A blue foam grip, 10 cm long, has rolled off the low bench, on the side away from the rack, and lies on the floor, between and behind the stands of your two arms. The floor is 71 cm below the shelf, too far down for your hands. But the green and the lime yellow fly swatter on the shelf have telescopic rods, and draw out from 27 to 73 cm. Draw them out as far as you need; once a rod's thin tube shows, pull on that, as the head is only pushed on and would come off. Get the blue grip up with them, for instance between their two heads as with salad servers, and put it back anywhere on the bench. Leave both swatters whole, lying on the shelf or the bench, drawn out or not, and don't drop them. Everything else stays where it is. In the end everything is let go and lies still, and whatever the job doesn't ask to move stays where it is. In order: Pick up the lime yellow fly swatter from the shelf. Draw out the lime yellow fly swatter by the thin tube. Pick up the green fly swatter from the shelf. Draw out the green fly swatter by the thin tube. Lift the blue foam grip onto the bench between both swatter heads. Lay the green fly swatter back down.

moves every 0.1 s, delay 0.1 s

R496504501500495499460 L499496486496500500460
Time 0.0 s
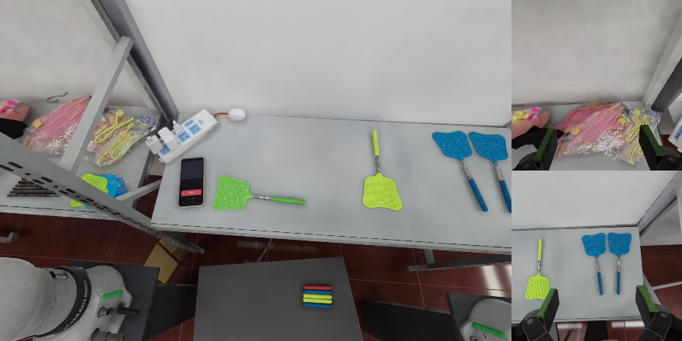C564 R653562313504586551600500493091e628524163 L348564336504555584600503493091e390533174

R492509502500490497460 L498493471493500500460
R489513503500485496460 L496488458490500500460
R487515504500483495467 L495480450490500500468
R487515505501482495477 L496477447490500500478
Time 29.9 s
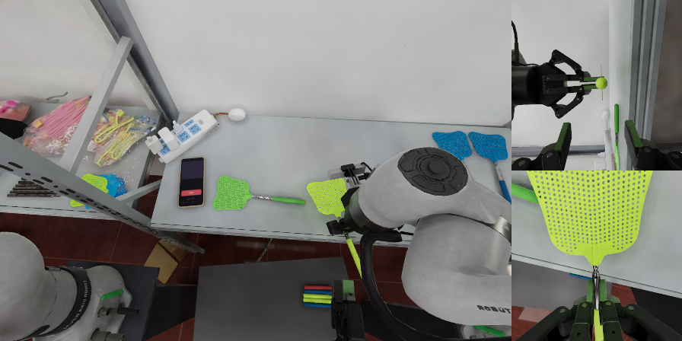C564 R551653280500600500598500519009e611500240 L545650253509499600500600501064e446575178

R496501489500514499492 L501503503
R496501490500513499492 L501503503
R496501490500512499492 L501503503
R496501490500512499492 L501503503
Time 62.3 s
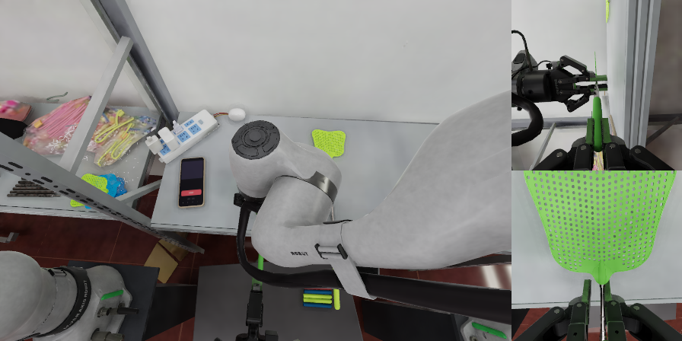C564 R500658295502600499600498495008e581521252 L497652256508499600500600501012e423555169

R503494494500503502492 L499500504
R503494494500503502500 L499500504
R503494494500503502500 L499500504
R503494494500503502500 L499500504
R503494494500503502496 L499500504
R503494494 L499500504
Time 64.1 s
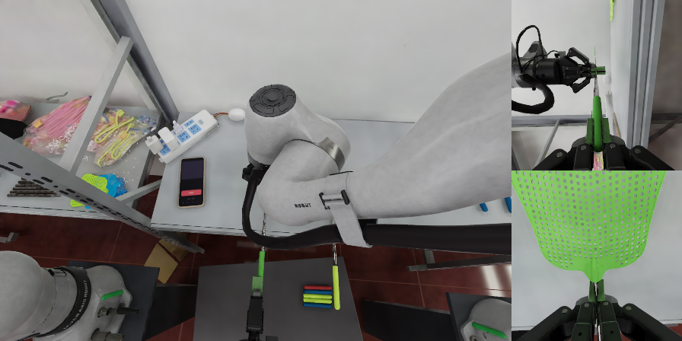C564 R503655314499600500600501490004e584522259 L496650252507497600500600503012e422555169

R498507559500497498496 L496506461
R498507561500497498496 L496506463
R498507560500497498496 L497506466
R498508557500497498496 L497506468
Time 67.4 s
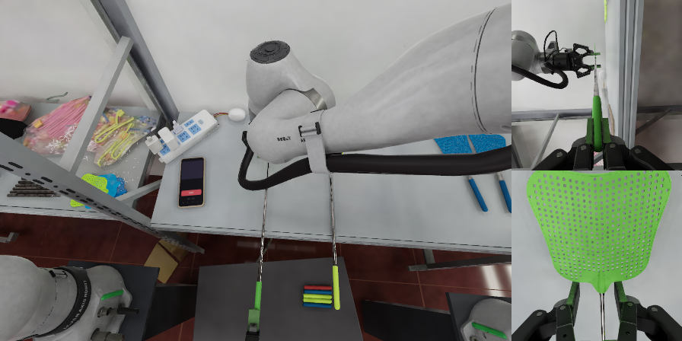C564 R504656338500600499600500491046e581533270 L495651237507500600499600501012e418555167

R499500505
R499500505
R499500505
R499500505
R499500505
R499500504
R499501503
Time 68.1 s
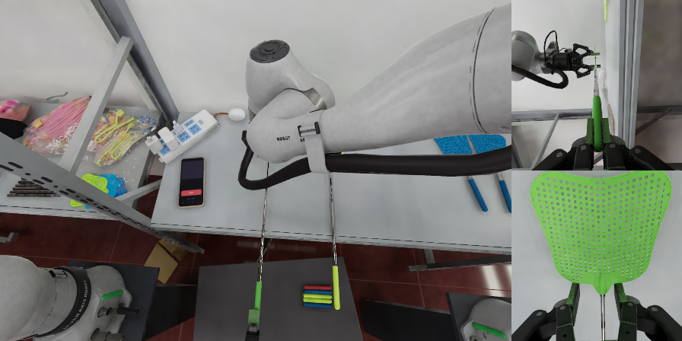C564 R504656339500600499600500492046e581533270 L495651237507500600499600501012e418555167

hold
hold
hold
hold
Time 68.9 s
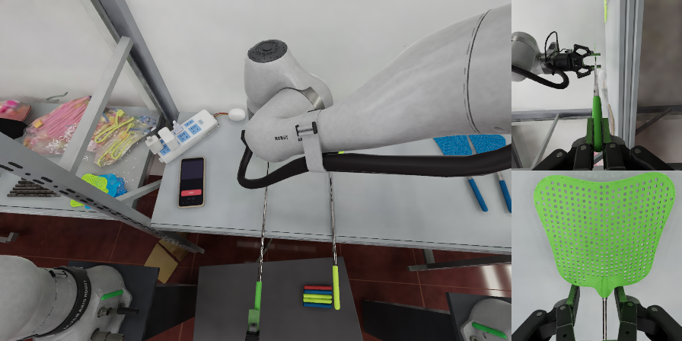C564 R504657340501600499600499493047e581533269 L495652237507499600499600501012e418555167

R509462483503498497507
R516456474504496495500
R523456465506495493500
R523468468504497495500
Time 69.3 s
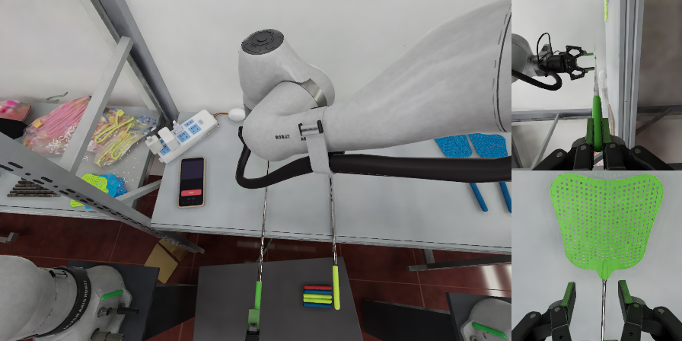C564 R504647337505600503600496498055e582528265 L495652237507499600499600501012e418555167

R529476464506496494500
R536482462507495492500
R541484458509493490500
R532487465507496494500
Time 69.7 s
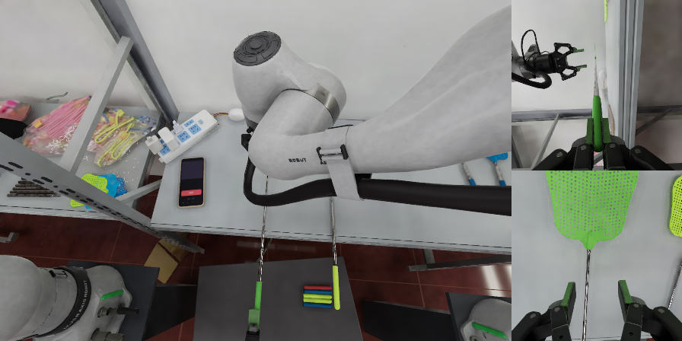C564 R510642329513599510599486505055e585521258 L495652237508499600499600501012e418555167

R532485463507495494500
R534484463508494494500
R538484460509492492500
R530487466506495495500
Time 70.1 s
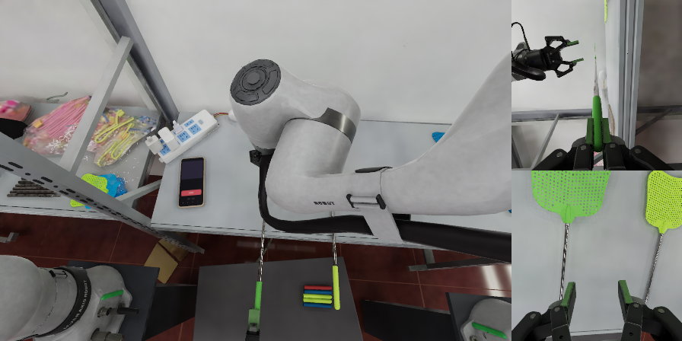C564 R517639320521596519597477511055e588515251 L495652237508499600499600501012e418555167

R531486463506494495500
R534484462507493493500
R538483459509492492500
R530486465507494495500
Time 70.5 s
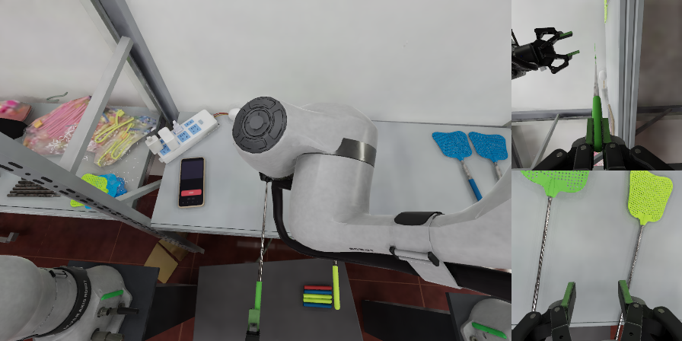C564 R523636311528592528593467516055e592510245 L495652237508499600499600501012e418555167

R530485463507494495500 L499493494
R533485463507493493500 L497485488
R536485460509492492500 L495479482
R535486456509491492500 L482477479
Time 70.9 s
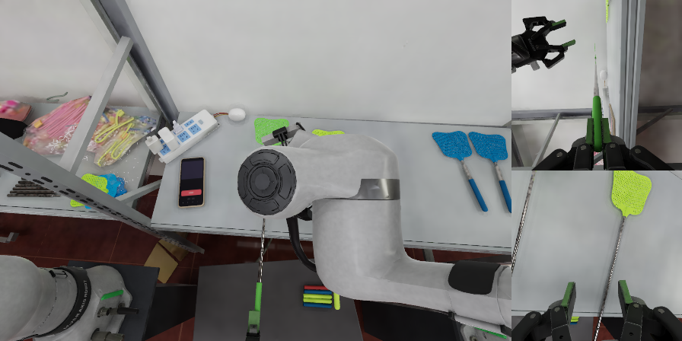C564 R530633303533587537588457521055e597506239 L495650235507498600500600502012e417554167

R533487454509490492500 L469476477
R532488455509490491500 L458477478
R525491466507493495500 L464482485e469472504
R522493468507492495500 L459486490e468472505
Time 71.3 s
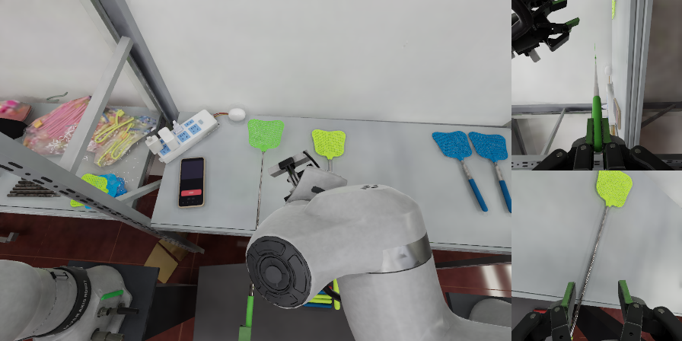C564 R537630291538579548581446525055e601503234 L487645228508497600500600503012e411551167

R521495468507492494500 L455488494
R522495465508491492500 L450488495
R518496470507493495500 L459489498
R517498465508491493500 L460490497
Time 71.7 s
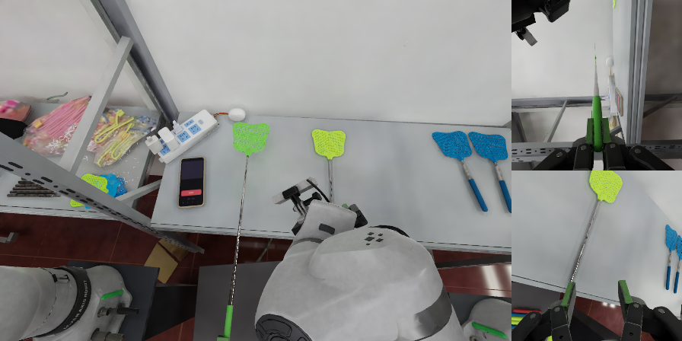C564 R541630283540572557573438526055e602502231 L476643225508497600499600503012e404547167

R517500462510489491500 L461491497
R515500466509490492500 L467492499497500499490e482477509
R512506462510488491500 L476493501497500499490e486481508
R510511460511487489500 L484493503
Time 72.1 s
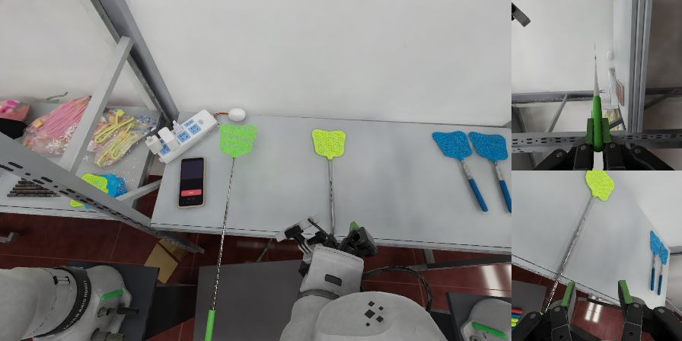C564 R544629273541562567564428527055e600503227 L469643223508498600499600502012e399544168

R508512468509490491500 L490493504
R505516465510489490500 L493494505
R502518464511488489500 L494494505
R499516471509490491500 L494494505
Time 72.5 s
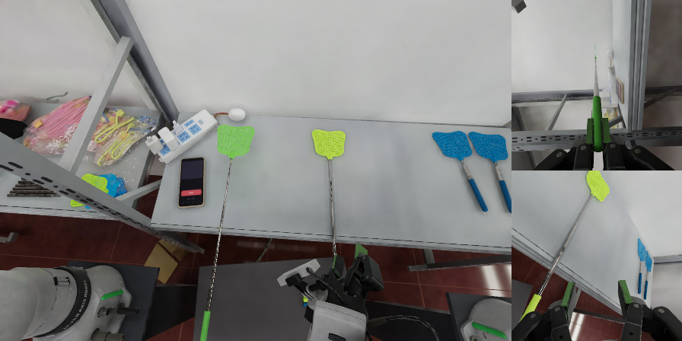C564 R546632263539550578552419526055e594506222 L468642223508498600499600502012e397544168

R497518466510490490500 L494494504
R496520463511489488500 L494494504
R496517469509491490500 L494495503
R496520464510489489500 L495496503
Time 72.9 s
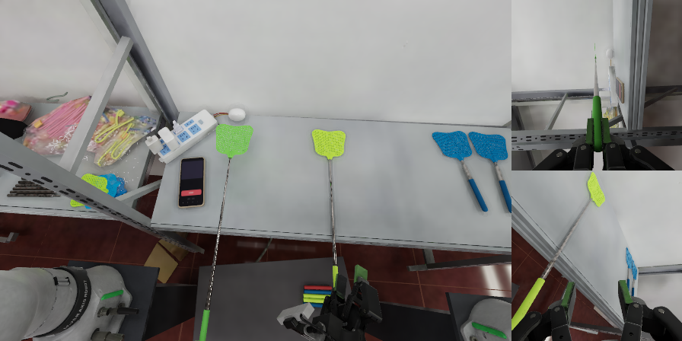C564 R545636254535537586539411523055e585512217 L467642223507498600499600502012e398543169

R495522462511488488500 L496496503
R496518468509490491500 L496497503
R496520464509489490500 L496497502
R496521462510489488500 L497497502
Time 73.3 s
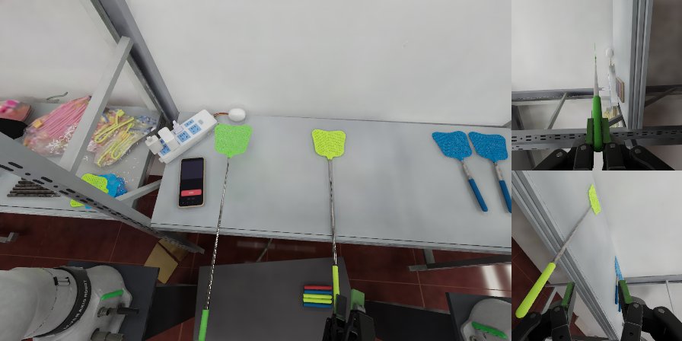C564 R544640244528524593526405517055e577520209 L467642224507498600499600502012e398542169

R497518468508491490500e476534480 L497497502
R497523466509490488500 L497497502
R497528465510488486500 L497497502
R497524472508491489500 L497497502
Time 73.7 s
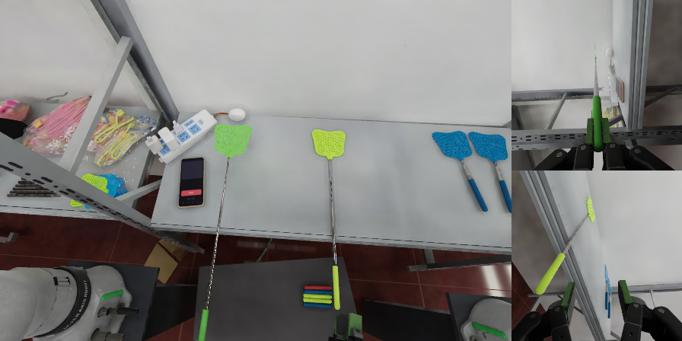C564 R543644235520512597515401509055e570530202 L467642224507498600499600502012e397542169

R499534482507492490500 L497497502
R499541493506493491500 L498498501
R499547502505494490500
R500538504504496492500
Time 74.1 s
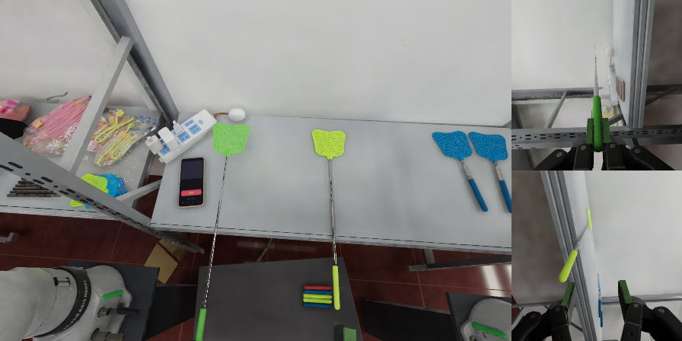C564 R542654231512503599506400502055e565542196 L466641224507499600500600501012e397541170

R501529513502497494500 L502501501
R501519517501498496500 L502502501
R501512520500499497500 L502502501
R502510519 L502501500
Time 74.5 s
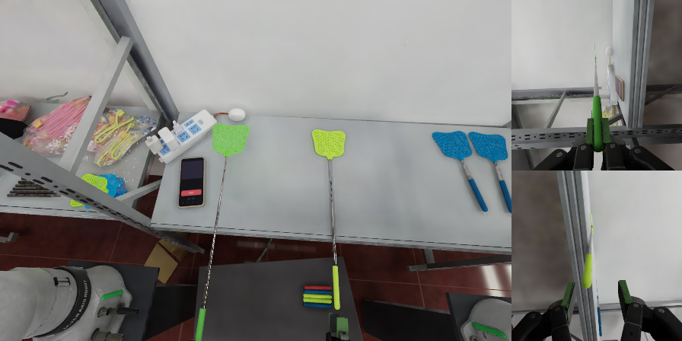C564 R542661236509497600501400497055e562550195 L466641224507500600500600500012e397540170

R503509517497500498500 L502501500
R505509515496500498500 L502501499
R506508514495500498500 L502501499
R507508513495500498500 L502501499
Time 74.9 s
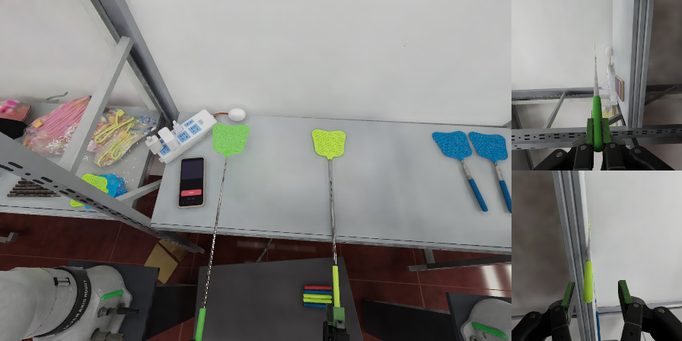C564 R542661241510495599501400495055e561551196 L466641224507500600500600500012e397540170

R507507512495500498500 L502501500
R507507511495500499500 L502501500
R507507511495500499500 L502500500
R507506508495500499500 L502500500
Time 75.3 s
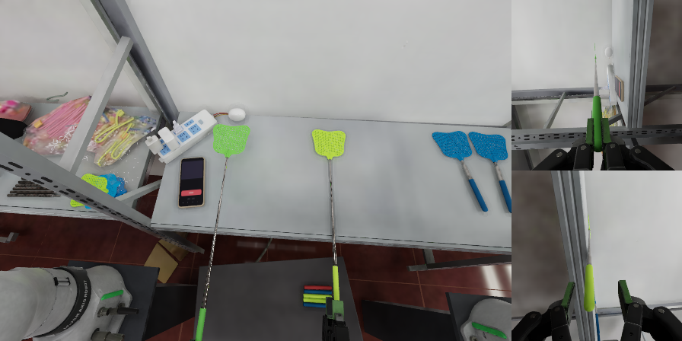C564 R542661244510495599501400495055e561551197 L466641224507500600500600500012e397540170

R507506506494500499500
R507506503494499499500
R507506502494499499500
R507505502495500499500
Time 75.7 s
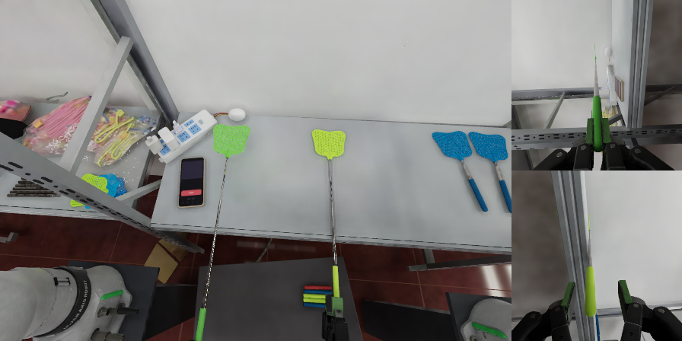C564 R542662245509495599500400495055e560551198 L466641224507500600500600500012e397540170

R507505502495500499500
R507505501495500499500
R507505501495500499500
R507505501495500499500
R507505501495500499500
R506503501495500500500
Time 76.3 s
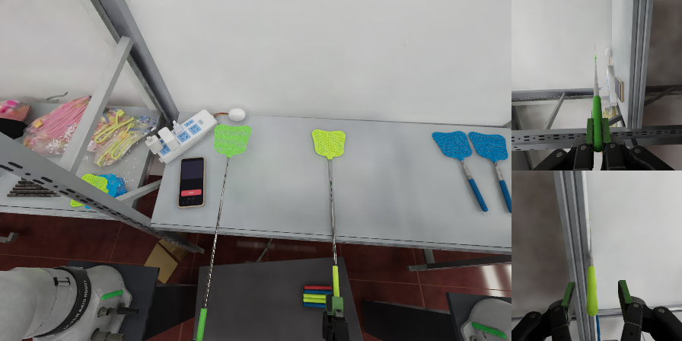C564 R543663245509496600500400496055e560551198 L466641224508500600500600500012e397540170

R504500501496500500500
R502498500
R501498499
R501498499
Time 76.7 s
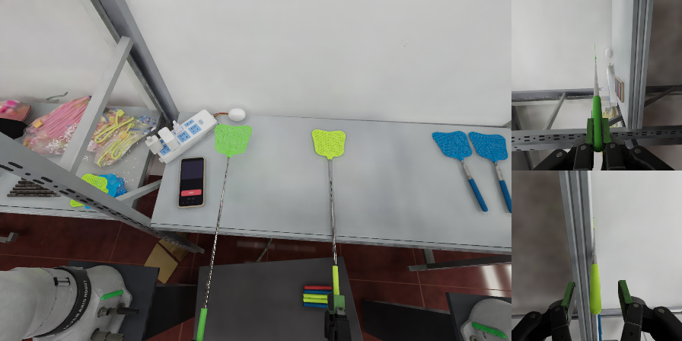C564 R544663245509498600499400498055e561550198 L466641224508500600500600500012e397540170

hold
hold
hold
hold
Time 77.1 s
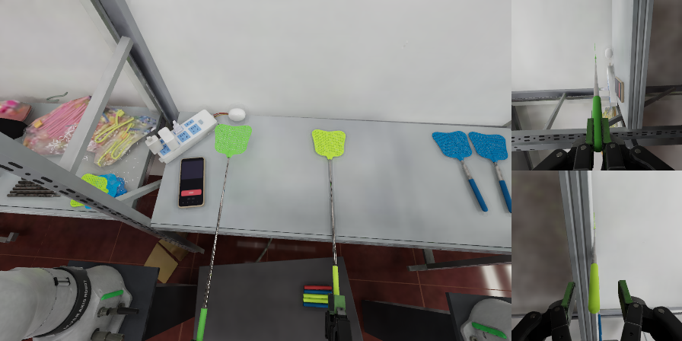C564 R544663245509499600499400499055e561549199 L466641224508500600500600500012e397540170

hold
hold
hold
hold
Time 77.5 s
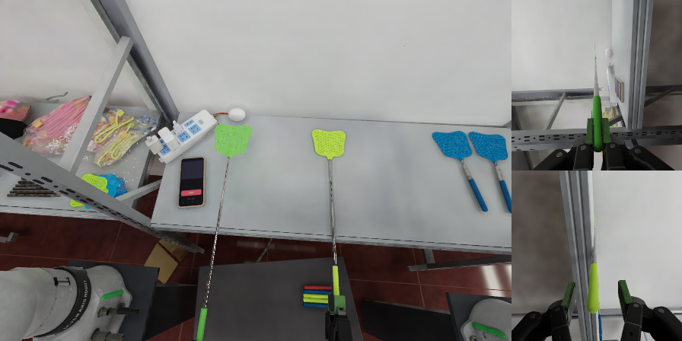C564 R544663245509500600499400500055e561549199 L466641224508500600500600500012e397540170

hold
hold
R500501500500500500460
R499501500500500500460
R499501500500500500460
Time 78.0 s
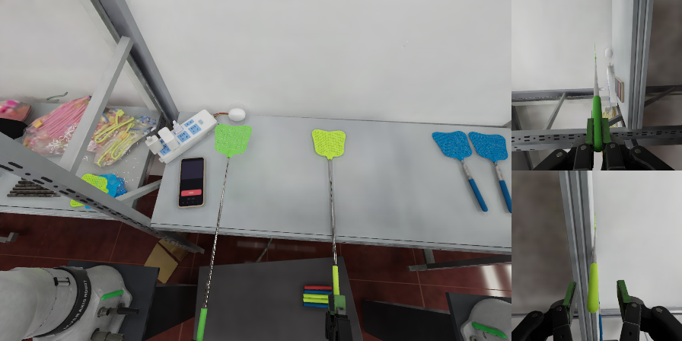C564 R544663245509500600500400500042e561548199 L466641224508500600500600500012e397540170

R500501500500500500460
R500501500500500500468
R500500500500500500478
R500500500501500500488
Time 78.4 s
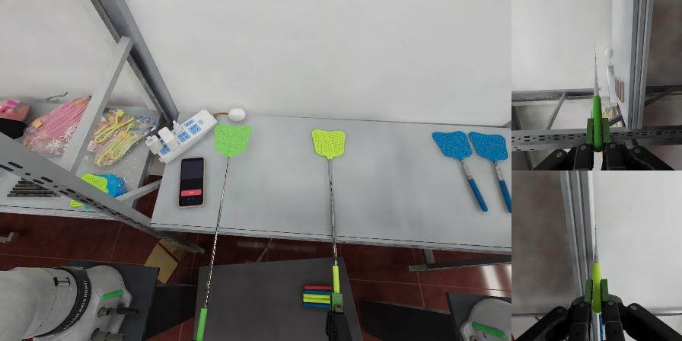C564 R544663245509500600500400500012e561548199 L466641224508500600500600500012e397540170

R500500500501500500489
R500500500501500500489
R500500500501500500489
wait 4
R500490497
R499480493
R499467486500500500490 L500494493498500501490
R499456479499500499490 L499488487495500502490
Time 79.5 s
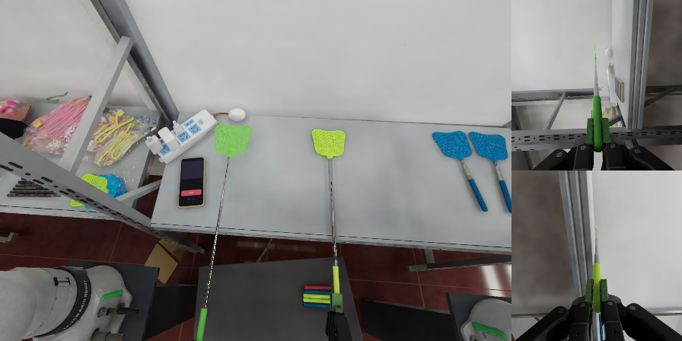C564 R543661244508500600501400500012e562546199 L466641224508500600500600500012e397540170

R501461482 L499488487495500502490
R503460477497501498490 L498485484494500504490
R504461473497502497490 L497483484494499505490
R505463473497502496490 L496482487494499505490
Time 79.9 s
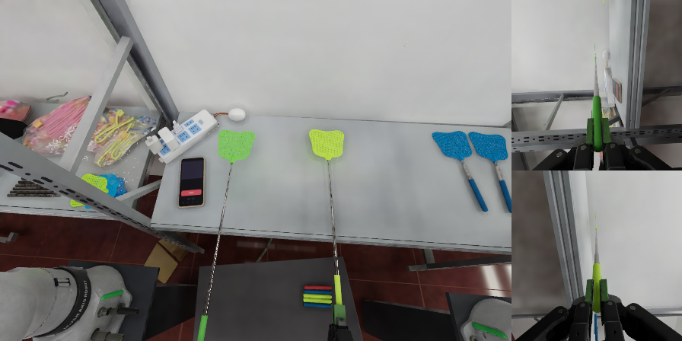C564 R542652238507502600501400502012e565539199 L467639220509504599499600496012e396537172

R504465471497501496490 L496485491496498504490
R504468473497501496490 L495488496498498504490
R505471476498501496490 L495491499499498504490
R505474480498501496490 L496493501500499503490
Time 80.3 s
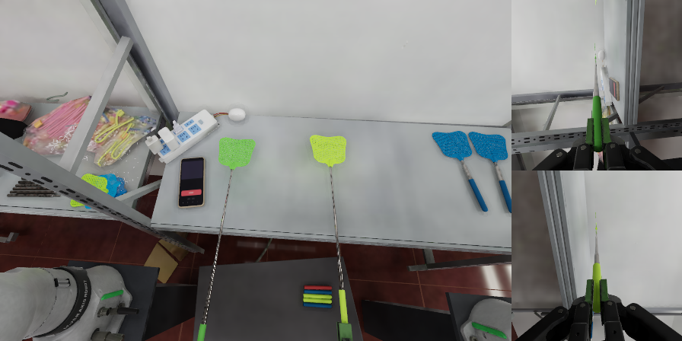C564 R541644230507506600500400506012e569533199 L467637218509508599498600492012e396533174

R505479484499502497490 L496493501500499503490
R505482487499502497490 L497493500500499503490
R506484489499502497490 L497494499
R506485489499502497490 L497494499
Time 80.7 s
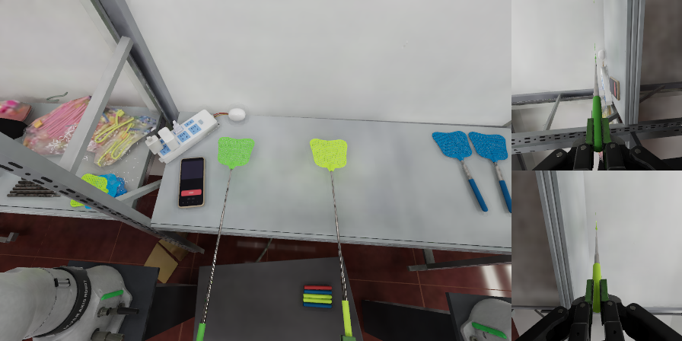C564 R541640227506507600500400507012e572530198 L466636218509508599498600492012e396533174

R506485489499502497490 L497494499
R505485489499502496490 L497494499
R505485489499501496490 L497494499
R505487491500501497490 L497494499
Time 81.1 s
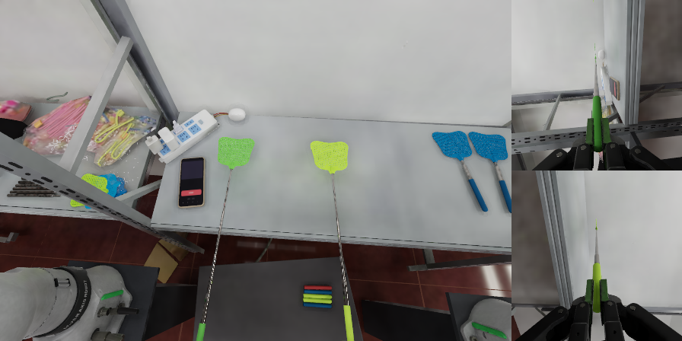C564 R541638224506509599499400509012e573529198 L466636218509508599498600492012e396532175

R506489493500502497490 L497494499
R506491495500502497490 L498495500
R506492496500502497490 L499497500
R506492496501502497490
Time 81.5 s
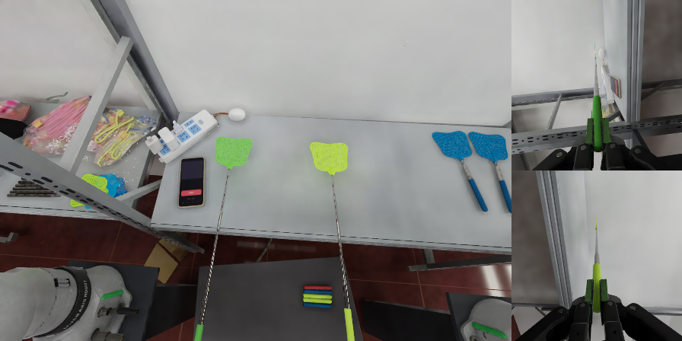C564 R540637224506509599499400509012e574528198 L466635218508509599496600492012e396531175

R506492496501502497490
R506492496500502497490
R506493496500502497490
R506493496500502497490
R506493496500502497490
R506493496500502497490
R506493496500502497490
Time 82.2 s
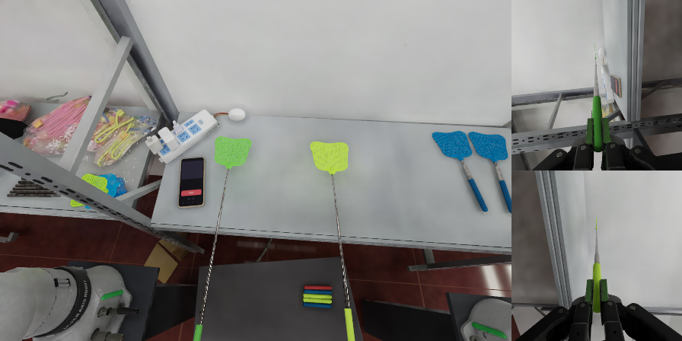C564 R541637224507509599499400509012e574528198 L465635218508509599495600491012e396531176

R504493496
R502494497
R500497499
hold
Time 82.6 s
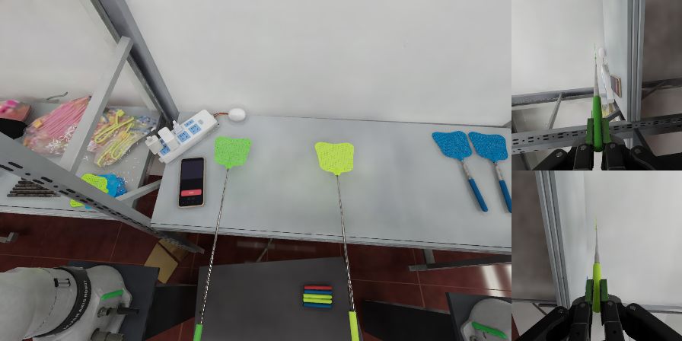C564 R542636222508509599497400509012e575527198 L466635218508509599495600491012e396531176

hold
hold
hold
hold
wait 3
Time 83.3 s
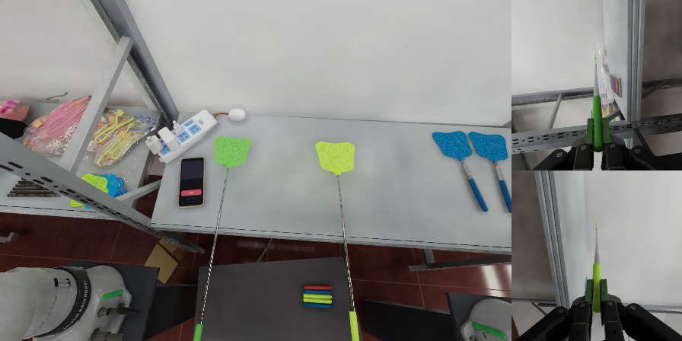C564 R542635223508508599497400509012e575527198 L466635218507509599495600491012e396531176

hold
hold
hold
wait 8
R497492485498499497490 L494490486499501504490
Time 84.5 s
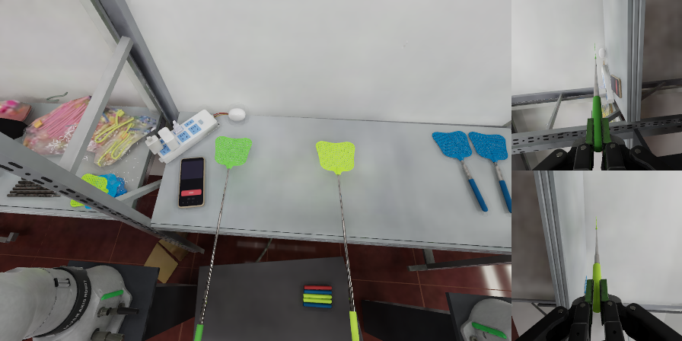C564 R542635223508508599497400509012e575527197 L466635218508509599496600492012e396531176

R494483470495498493490 L490481471497501507490
R490472451492497489490 L483468453494502512490
R488461437490497487490 L477459440491503515490
R487456431489496485490 L472453433488503517490e487461533
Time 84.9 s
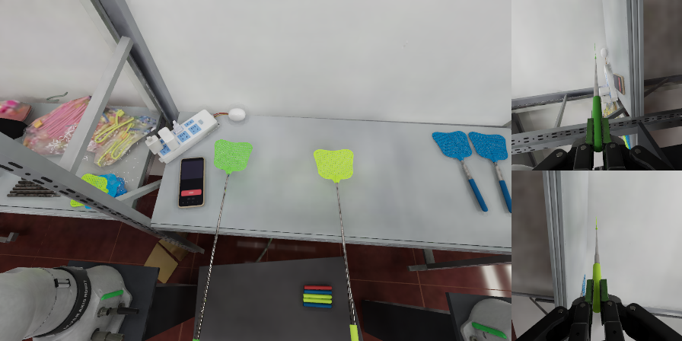C564 R540631213507513599487402514012e577525196 L464629208510510599487599492012e394528178

R487455430489496485490 L470451432487503518490e488462533
R488457431488495484490 L468452434486503520490
R489460432487494483490 L469453436486504520490
R492462432486492483490 L469455438486505521490
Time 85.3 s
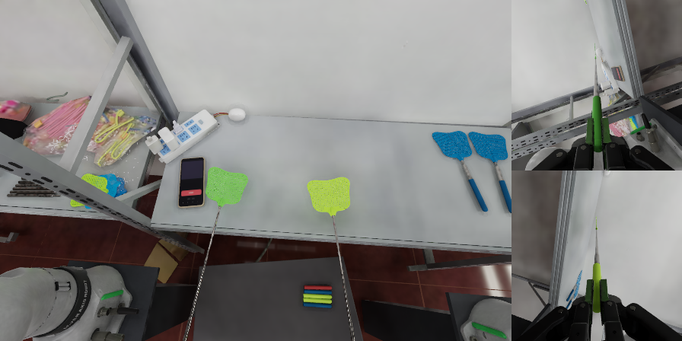C564 R536618191504525597471408525012e583521193 L456616186513521597469594484012e391520185

R494464432486491482490 L468457438485507522490
R497466434485489483490 L467459440484510522490
R500469436484488483490 L466461442483512522490e494479526
R503473441483486485490 L466464447483514521490e494479528
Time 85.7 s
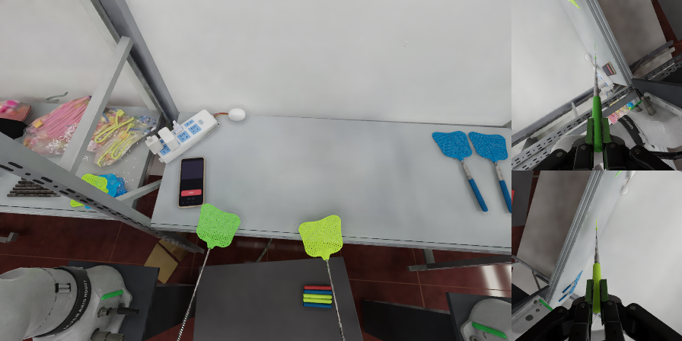C564 R535608170498540592452419534012e587518192 L447604167518536592449583477012e389514191

R505476445483486486490 L466466451483515520490
R506480450482484487490 L468470457483516519490
R507484452482484488490 L470473462483516519490
R508486456481483489490 L471477465482517518490
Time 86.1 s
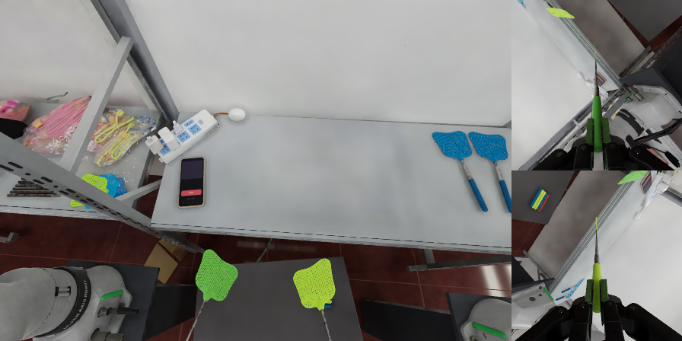C564 R538602153491555583435434537012e591515192 L437595153526552582432570477012e387510198

R508487458481483489490 L472480466481517518490
R508488461481483489490 L472481467480518518490
R509489462481483490490 L472481467480518518490
R510494464481482491490 L471484468480519517490
